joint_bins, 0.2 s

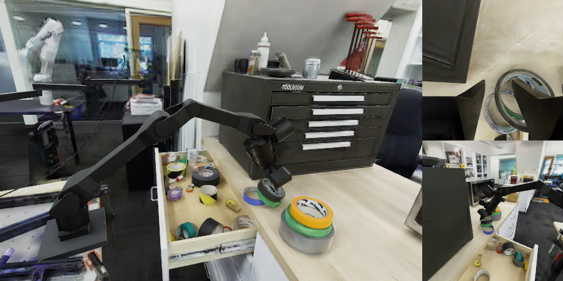R joints -10 142 126 -42 -15 3, 603 -63 95, 54 16 -82, -8 -97 -25, 40. Camera 96 -539 459, 45 82 -35, 88 -46 5

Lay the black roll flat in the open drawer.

129 130 128 128 129 127 118
